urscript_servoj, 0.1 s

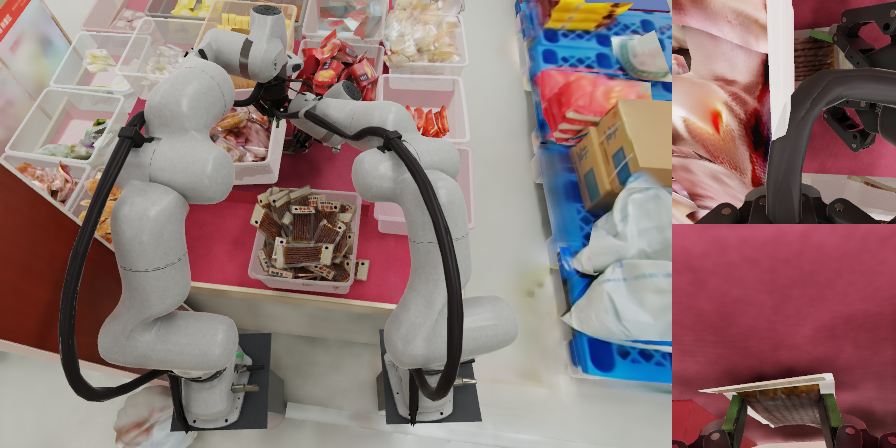R joints 10 53 14 -84 37 149 91, 707 76 98, 13 55 -82, -98 21 -1, 54. L joints -5 36 -12 -79 10 107 -11, 669 115 250, -11 8 -99, -10 -99 -7, 7. Camera -158 -46 1181, 45 -1 -89, -3 -100 0
servoj([0.1772, 0.9182, 0.2488, -1.4653, 0.6472, 2.5969, 1.5918]) # right
rq_move(103) # right
servoj([-0.0913, 0.6301, -0.2011, -1.3793, 0.1714, 1.8632, -0.1950]) # left
rq_move(235) # left

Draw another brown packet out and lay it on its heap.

servoj([0.1626, 0.8113, 0.2104, -1.5683, 0.6248, 2.5520, 1.6031]) # right
rq_move(216) # right
rq_move(255) # left
